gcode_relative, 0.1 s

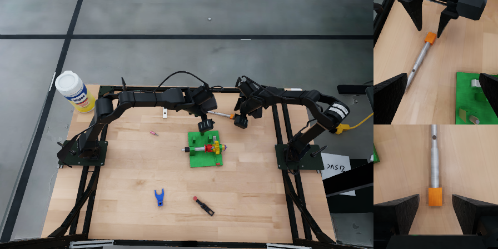R 207 -215 41, 9 38 -92, 97 -24 0, 47. L 156 -85 133, 14 -62 -77, -98 -17 -4, 78. Camera -290 17 1021, 41 1 -91, 1 -100 0

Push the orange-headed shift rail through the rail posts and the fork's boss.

T1 G91 G1 X0.0 Y0.6 Z-6.2 A0.1 B-0.1 C0.2 S47.6
T2 G91 G1 X-22.8 Y1.2 Z-3.3 A1.7 B-3.7 C-5.3 S79.0
